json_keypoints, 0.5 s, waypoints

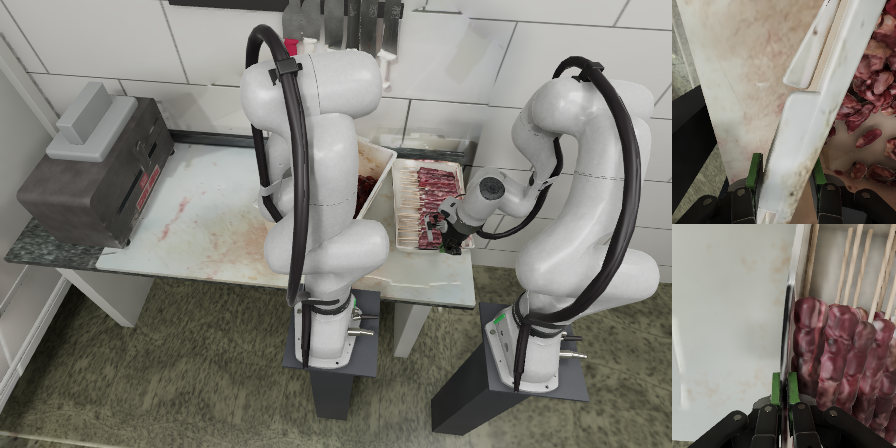R 311 -92 50, 5 15 -99, 98 20 8, 9. L 266 372 152, -3 -4 -100, 100 -6 -2, 42. Camera -441 196 1189, 58 6 -81, 11 -99 1
{"right": {"points": [305.0, -109.9, 168.8, 296.9, -94.5, 49.2, 324.9, -88.8, 51.5]}, "left": {"points": [269.6, 375.8, 271.9, 297.5, 369.7, 151.3, 235.3, 373.3, 152.8]}}

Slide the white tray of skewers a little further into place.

{"right": {"points": [329.6, -106.0, 143.7, 327.6, -91.0, 24.3, 347.0, -86.5, 26.2]}, "left": {"points": [281.8, 337.0, 267.0, 283.1, 329.8, 146.8, 263.2, 329.2, 148.2]}}
